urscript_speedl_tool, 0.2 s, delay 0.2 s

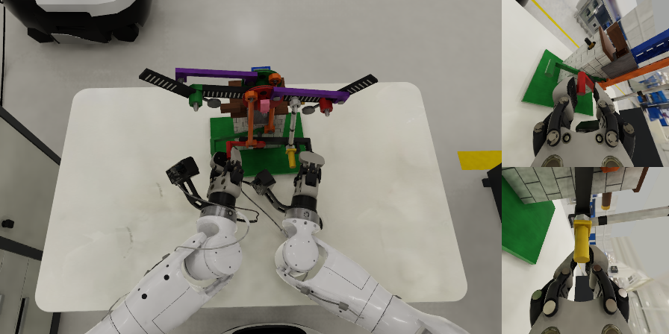R 141 803 369, 18 5 98, 15 -99 2, 14. L -46 758 354, 12 16 98, 64 -76 5, 29. Camera 897, 0 92 39, 100 0 0

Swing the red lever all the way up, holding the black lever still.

speedl(in_tool([0.001, 0.022, 0.000, -0.04, -0.01, -0.20]), a=5) # right
rq_move(240) # right
speedl(in_tool([-0.001, 0.003, -0.125, -0.05, 0.00, 0.01]), a=5) # left
rq_move(174) # left
